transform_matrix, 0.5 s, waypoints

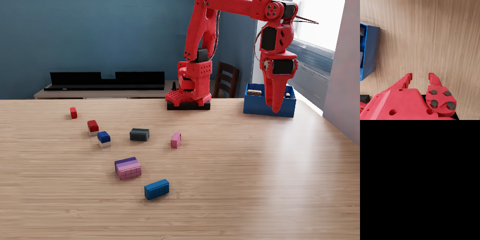R 161 144 66, 0 0 -100, 100 2 0, 27. Camera 653 -26 238, -92 1 -38, 1 100 0
matrix: -0.020 1.000 -0.005 0.161 1.000 0.020 -0.002 0.144 -0.002 -0.005 -1.000 0.066; gripper: 0.027

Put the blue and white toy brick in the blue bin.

matrix: -0.235 0.972 -0.012 0.233 0.972 0.235 0.001 0.015 0.004 -0.012 -1.000 0.068; gripper: 0.033
